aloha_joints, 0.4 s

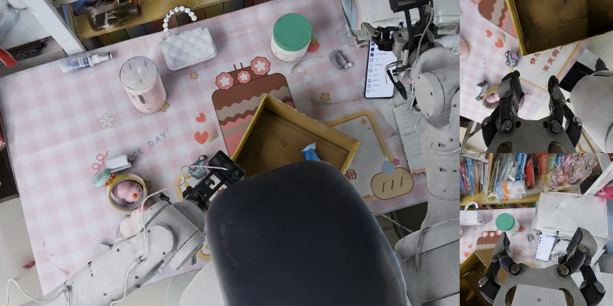R joints -87 -66 115 -122 -60 -2 68, 456 -424 255, 82 -6 -57, -8 -100 -1, 120. L joints 59 -50 -29 -135 52 12 -79, 235 35 159, 20 -38 -90, -88 -48 1, 52. Camera 135 40 1337, 15 -6 -99, -34 -94 0
[1.023, -0.878, -0.506, -2.361, 0.908, 0.213, -1.371, 0.43, -1.521, -1.150, 2.003, -2.123, -1.040, -0.039, 1.182, 1.00]

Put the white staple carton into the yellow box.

[1.240, -0.303, -0.618, -2.444, 0.739, 0.139, -0.928, 0.44, -1.521, -1.150, 2.003, -2.123, -1.040, -0.039, 1.182, 1.00]
